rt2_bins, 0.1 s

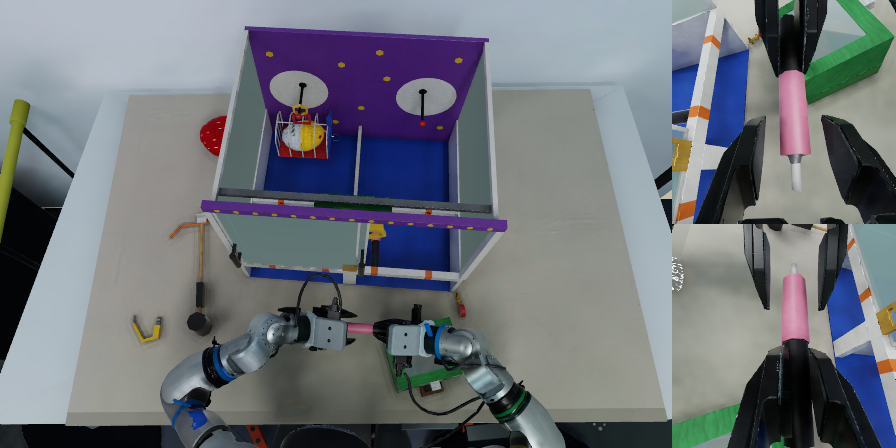R 245 -83 127, 27 78 -56, 94 -10 32, 16. L 250 -29 125, 12 -80 -59, -94 10 -32, 40. Camera 75 -10 1044, 39 1 -92, -2 -100 -1

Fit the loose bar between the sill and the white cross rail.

0 128 128 128 128 128 128 255 128 129 129 128 128 127 131
